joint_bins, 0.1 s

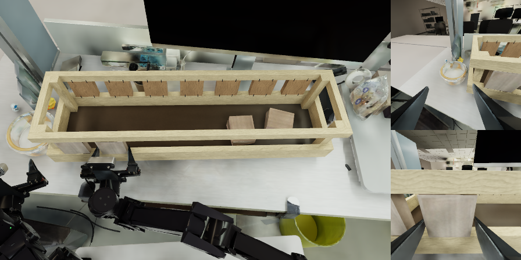R joints 73 149 106 45 71 -5, 323 223 129, 100 5 0, 5 -100 2, 87. L joints 54 36 18 3 34 8, 238 461 186, 92 31 -25, 32 -95 -1, 86. Camera 0 -2 892, 46 -2 -89, 1 -100 3

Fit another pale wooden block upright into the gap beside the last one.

130 124 125 126 130 131 255 128 128 128 128 128 128 255
